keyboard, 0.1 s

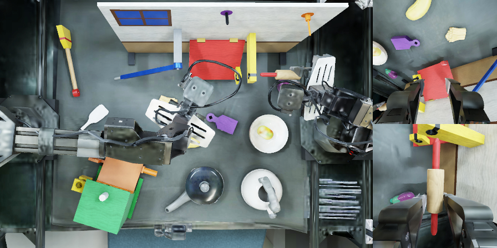R 292 693 142, -28 82 50, -2 -52 85, 24. L 20 673 47, 24 89 39, -88 2 48, 38. Camera 868, 2 100 2, 100 -2 0

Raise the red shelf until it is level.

R> r1 x24 L> d3 f8 w4 i3 q2 l1
